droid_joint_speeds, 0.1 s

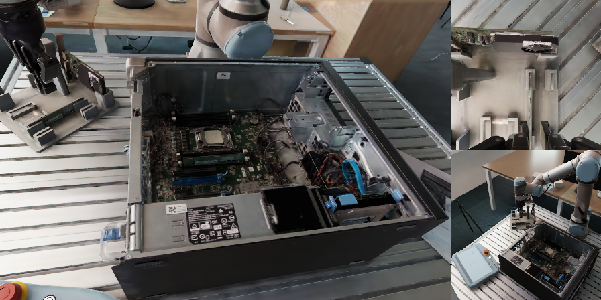R joints 14 -87 122 -126 -91 -29, 234 -399 109, 0 0 -100, 73 68 0, 16. Camera 766 -171 493, -63 22 -75, 19 97 13

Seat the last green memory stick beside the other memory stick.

[0.00, 0.30, 0.19, -0.49, 0.00, 0.00, 0.81]
